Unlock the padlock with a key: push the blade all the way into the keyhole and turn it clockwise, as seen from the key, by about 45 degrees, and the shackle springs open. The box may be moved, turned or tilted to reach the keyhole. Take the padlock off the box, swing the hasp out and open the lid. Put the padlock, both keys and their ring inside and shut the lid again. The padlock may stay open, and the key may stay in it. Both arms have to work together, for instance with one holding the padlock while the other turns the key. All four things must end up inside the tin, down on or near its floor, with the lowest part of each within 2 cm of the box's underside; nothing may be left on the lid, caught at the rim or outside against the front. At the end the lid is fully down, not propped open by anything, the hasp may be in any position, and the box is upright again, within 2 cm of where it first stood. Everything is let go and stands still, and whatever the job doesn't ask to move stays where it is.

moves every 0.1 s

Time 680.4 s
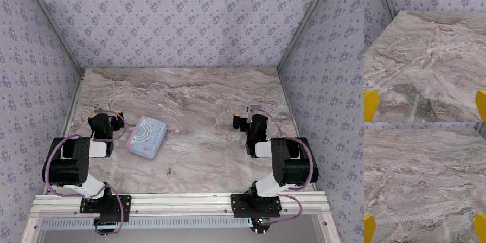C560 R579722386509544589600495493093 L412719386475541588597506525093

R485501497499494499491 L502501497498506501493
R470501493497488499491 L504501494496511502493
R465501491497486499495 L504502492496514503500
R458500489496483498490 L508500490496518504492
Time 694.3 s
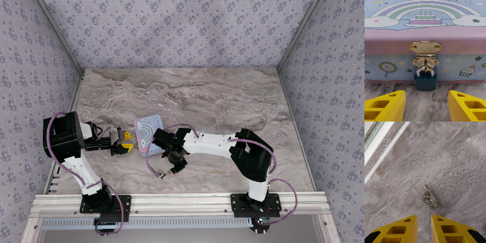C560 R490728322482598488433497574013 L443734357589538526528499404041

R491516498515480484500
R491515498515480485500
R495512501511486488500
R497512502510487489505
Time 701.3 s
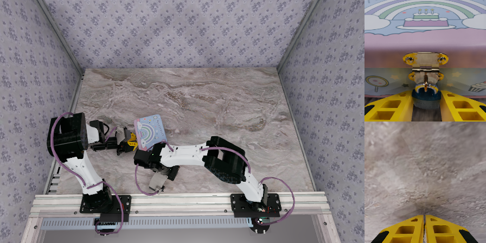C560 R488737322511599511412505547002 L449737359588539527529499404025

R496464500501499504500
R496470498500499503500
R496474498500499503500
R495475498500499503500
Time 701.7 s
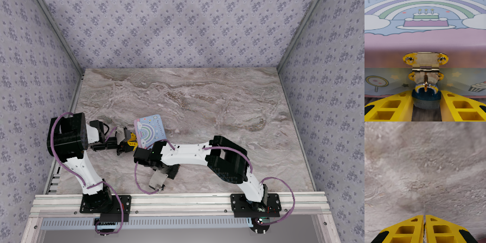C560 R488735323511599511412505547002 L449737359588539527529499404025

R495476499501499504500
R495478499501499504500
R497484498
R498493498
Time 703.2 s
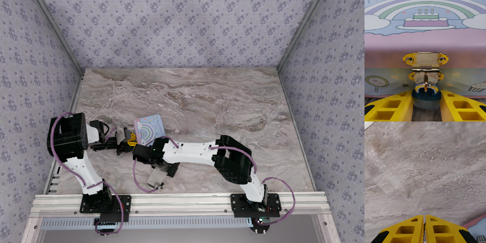C560 R487728323507599512411501546002 L448737359588539527529499404025

R512487517502506514500 L502487501498501506500
R518478523503508521500 L507482500496505511500
R516468530504510526500 L513481499494510514500
R509466531504510530500 L519481501494514516500
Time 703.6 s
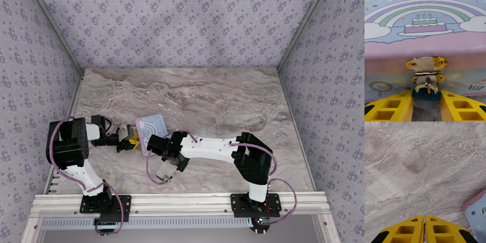C560 R496723329495599515417487554002 L451732359584549521523501403025

R506470528504509530500 L521481501495517516500
R507474527504508529500 L524482497495519516500
R506473527504508529500 L525482495496520517500
R505470528505508530500 L527482493497520517500
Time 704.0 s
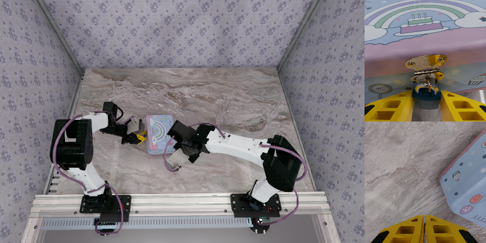C560 R503715338474595520429468562002 L459727360577564504504501400025

R504468529505508531500 L527482492498520517500
R505467528506507531500 L527481491500518518500
R505467528506507531500 L527480491501517520500
R505465528507507532500 L523479491501511523500
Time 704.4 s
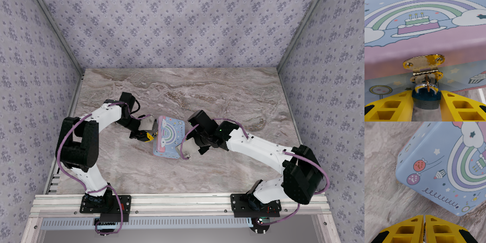C560 R510708346456585527447451569002 L470722358563577490483501402025

R505464528507506532500 L518476493502505525500
R505462529508506532500 L514476495503500527500
R504460529508506532500 L513475496504497528500
R505459528508506533500 L514477497505496528500
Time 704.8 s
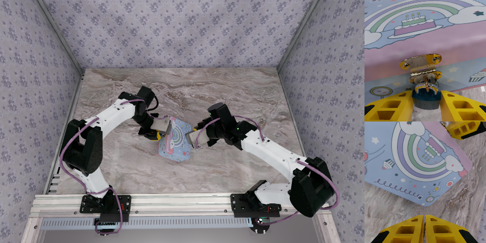C560 R516702355440572536468438571002 L478716356542590490476501403025

R506458528508507533500 L514479497505495529500
R507456528509507533500 L514483498505494529500
R507454528510507533500 L515487499505493529500
R509452528510506533500 L515494500505493530500
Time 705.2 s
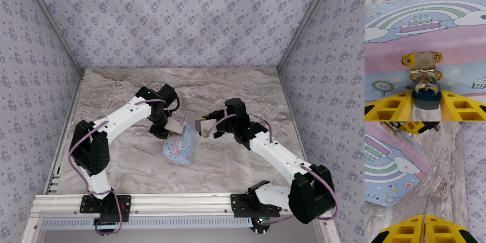C560 R521695364430554546493431572002 L486709354518598497475501403025

R510451527511506533500 L515496499505493531500
R512449527511506533500 L512496500505494527500
R512449526512506532500 L507497501505494524500
R513449526512507532500 L500498501504495520500
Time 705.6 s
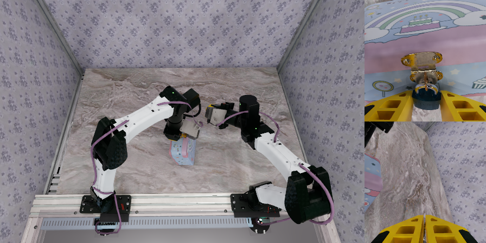C560 R527686373424532557520429567002 L493708353496600501477500403025

R514452526511507531500 L496499502503495517500
R516455525510507530500 L495500503502497512500
R519454525511507530500 L494500503502498509500
R520452524512508530500 L495500504502498507519
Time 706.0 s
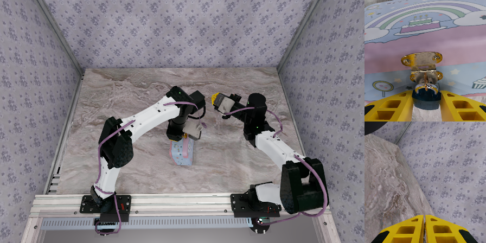C560 R532678383426511566545435561002 L493707353488599501479499402029

R521452523512508530500 L497500504502499506519
R522452521512508530500 L498501504502499505511
R525451521512510529500 L498503503501500505500
R526451520512510528500 L498504502501500505500
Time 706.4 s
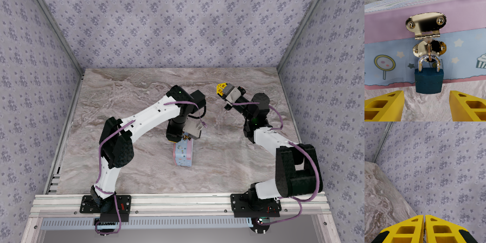C560 R537671391431493572564447556001 L493707353486599503480500402043

R525451518513510526500 L498504501500500504500
R523450515514510523500 L499503501
R518455508513508517500
R517458505513507515500
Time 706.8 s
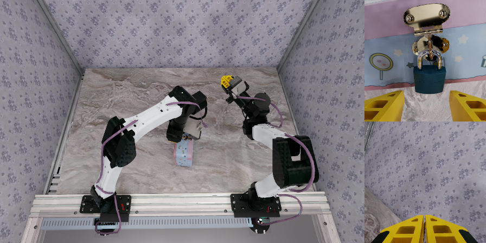C560 R541666397440481577576458549001 L492707354483598503480499402043

R516462505512506513500
R516466506511506512500
R515469505510506511500
R515470503510505511500
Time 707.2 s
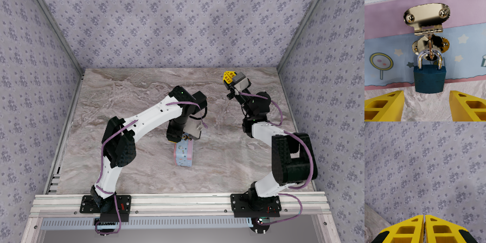C560 R543662399444475579581462545001 L492707354483598503480500402043

R514471503510505511500
R514471503510505510500
R514472502510505509500
R512473500510504508500
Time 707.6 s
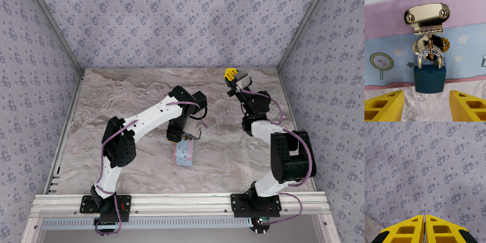C560 R544660401448471580584467543001 L492707354483598503480500402043

R510476498509503506500
R509478497509503505500
R509479497509503505500
R509479497509502505500
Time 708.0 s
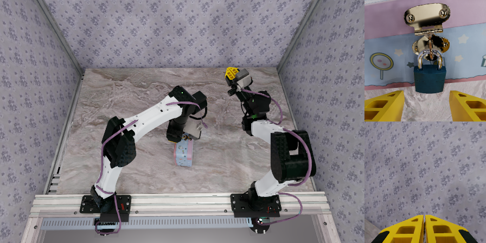C560 R545659402450469581585468541001 L492707354483598503480500402043

R507480496508502504500
R505484496507501503500
R502488496505501501500
R500492497504500500500
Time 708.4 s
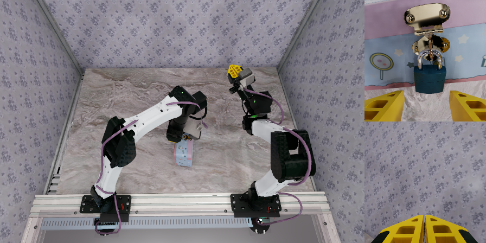C560 R547655401452463580587468538001 L492707354483598503480500402043

R500496498
hold
hold
R500502500
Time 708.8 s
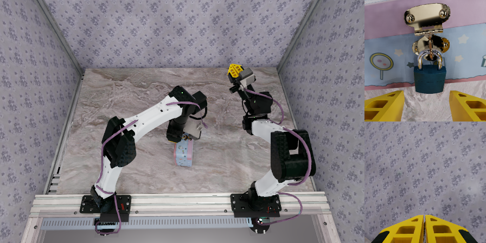C560 R547654401452462579587468537001 L492707354483598503480500402043

R499502500
R499502500
R499502500
R499502500
R499502500
R499502500
R499502500
R493506495496499507500 L496490502500499497500
R486510490493497514500 L493480503499498494500
R484515487490497520500 L494475503499496488500
R482517483488497524500 L494472503498495483500
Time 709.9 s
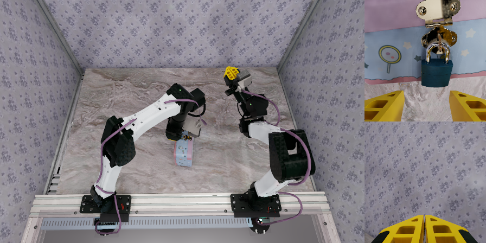C560 R543657399454463580589479542001 L491706355486599502484499401043

R487514483488499526500 L496473501497495477500
R491511482489500527500 L501475500498495473500
R493507481490501527500 L506480501498496470495
R493505480491501528500 L511483503499496469495
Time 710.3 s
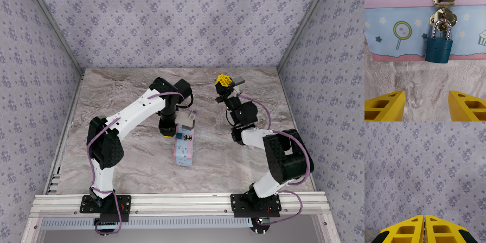C560 R537663396459465584590502544001 L488701356503600498491498400041

R493504480492501528500 L514483505499496467495
R494504480492501529500 L515481506500496466500
R495506480491501529500 L516479506501496465500
R495508480490500528500 L517477506502496465500
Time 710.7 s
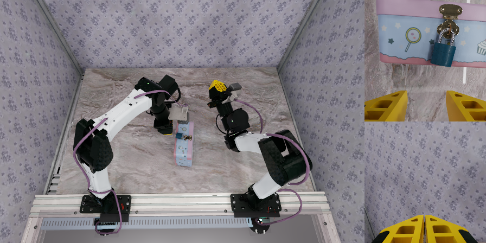C560 R531666391467466588585531543001 L488701357529595494500494400037

R495509480490500528500 L517476507502495465500
R495510481490500528500 L518474508503495464500
R494509480490501528500 L517474508503494464495
R494511481490501528500 L516472508503494464495
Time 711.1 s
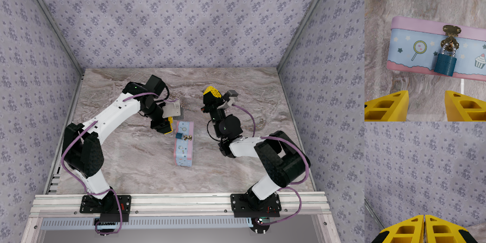C560 R526669386474469591574554539001 L490699358553585496507491401033

R494513481489500528500 L516470509503493464495
R495515482489500528500 L516468510503493464500
R494517482488500527500 L515467510503494464500
R493519483488500527500 L515465509504494464500
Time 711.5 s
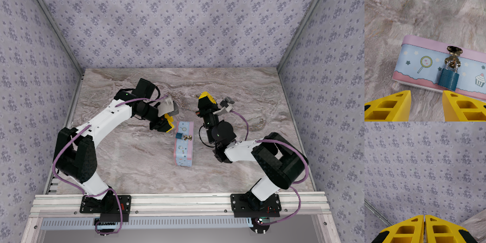C560 R522671381480472594556575534001 L491698361573569500514485402030

R492522483487500526500 L513464509505494463500
R492525484486500525500 L512462509505494463500
R490527485486499524500 L511459510506494463495
R489530486485499522500 L510457510507494464495
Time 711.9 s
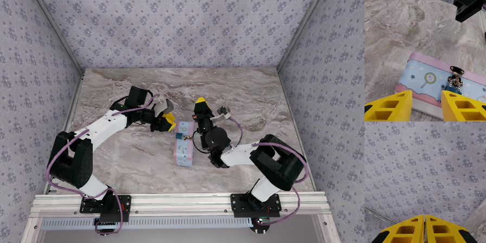C560 R518673376486477596533591527001 L493698363588548507521476405027

R488532487484499521500 L509455509508495464495
R486532486484499521500 L507453508509495464500
R486530487485499520500 L509452507510496467500
R487526489486499518500 L510454504510498471500
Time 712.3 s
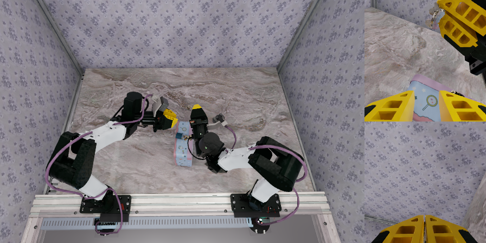C560 R514679371487486598511598516001 L495693366596523516523469408023

R489522492488499516500 L510460502510499476500
R493517495491500510500 L510469498509501482500
R496513497494500505500 L510475495509501487500
R497510498496500501500 L511479494508502490500
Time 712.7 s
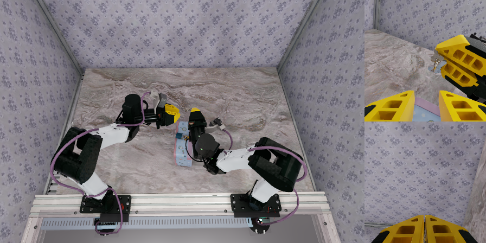C560 R512682370488491599500600509001 L498688368598510518520468407023

R497508498 L510483495507501492500
R497507498 L509486497507500493500
R496507498 L508486498507499494500
R497506498 L505485498508499494500
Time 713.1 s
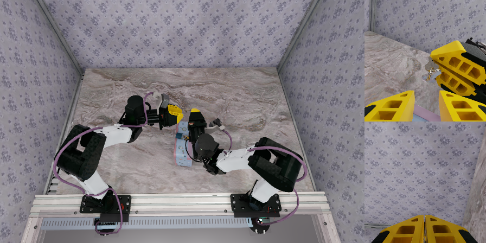C560 R512683370488492599499600508001 L501688368598507517518467407023

R497504499 L502484498508499495500
R499503500 L501484498508499495500
L501485498508499495500
L501485498508499495500
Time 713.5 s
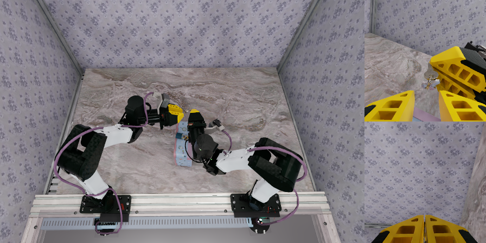C560 R512684369488493599500600507001 L502687368598506518519468407023

L500487498507499496500
L499490497506500497500
L499494497504500498500
L499496497
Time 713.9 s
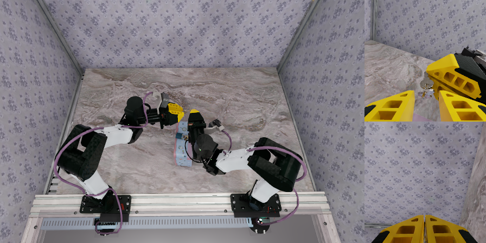C560 R512684369488493599501600507001 L502685368598502518518472406023

L499497498
L500497499
L500498499
L500498499
L500498499
L500498499
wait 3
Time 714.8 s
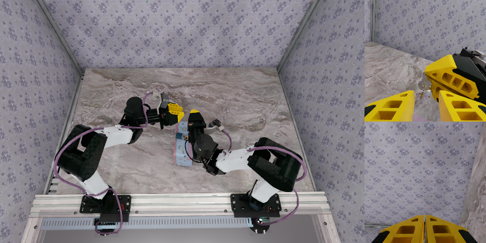C560 R512684369488493599501600507001 L502684367598502518518473406023

hold
hold
hold
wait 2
L503502502495498499500
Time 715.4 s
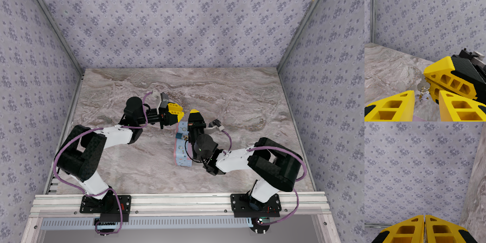C560 R512684369488493599501600507001 L502684367598501518518473405023

L506503503492497499500
L508504504490496498500
L506504505491496498500
L506504506493497498500
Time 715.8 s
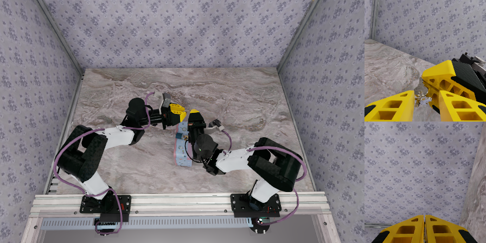C560 R512684369488493599501600507001 L504684367598501521520465408023

L507504507495498499500
L508504507497498499500
L507504507
L506504506
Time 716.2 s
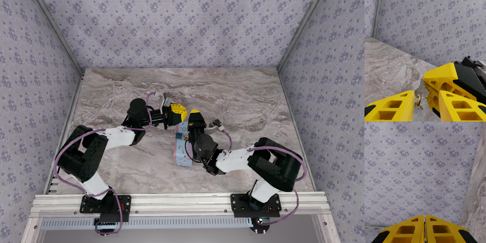C560 R512684370489494599501600507001 L505684368597501523522462410023

L505504506500500500495
L505504505500501500495
L505504505500501500494
L505504504500502500494
